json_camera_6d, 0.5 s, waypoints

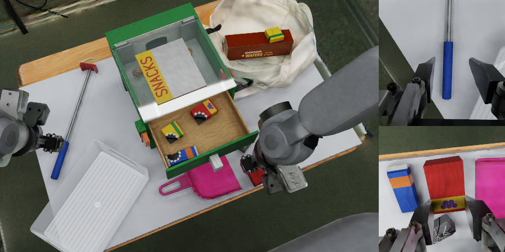R 154 97 975, -5 26 96, -92 37 -15, 36. L -322 39 954, 5 8 100, 99 16 -7, 41. Camera 979, 0 -39 -92
{"right": {"position": [0.154, 0.097, 0.975], "rotation": [0.392, 0.894, -0.216, -0.918, 0.367, -0.149], "gripper": 0.036}, "left": {"position": [-0.322, 0.039, 0.954], "rotation": [0.161, -0.984, 0.071, 0.985, 0.157, -0.066], "gripper": 0.041}}

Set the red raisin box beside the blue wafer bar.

{"right": {"position": [0.154, 0.103, 0.996], "rotation": [0.384, 0.899, -0.212, -0.922, 0.360, -0.143], "gripper": 0.023}, "left": {"position": [-0.322, 0.040, 0.954], "rotation": [0.152, -0.985, 0.077, 0.987, 0.147, -0.067], "gripper": 0.042}}
